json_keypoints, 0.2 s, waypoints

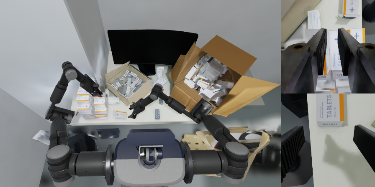R 403 110 90, 4 49 -87, 100 -8 0, 61. L 484 313 243, -2 -34 -94, -100 3 0, 14. Camera -93 34 1283, 49 -1 -87, -2 -100 0
{"right": {"points": [398.9, 50.7, 194.6, 363.0, 113.1, 90.4, 443.8, 106.7, 90.3]}, "left": {"points": [486.3, 353.7, 356.2, 467.4, 313.6, 243.4, 501.4, 312.5, 243.2]}}

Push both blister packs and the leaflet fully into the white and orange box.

{"right": {"points": [399.9, 30.6, 208.9, 363.8, 93.7, 104.8, 446.4, 87.0, 105.1]}, "left": {"points": [486.3, 353.7, 356.1, 467.5, 313.5, 243.4, 501.1, 312.4, 243.2]}}
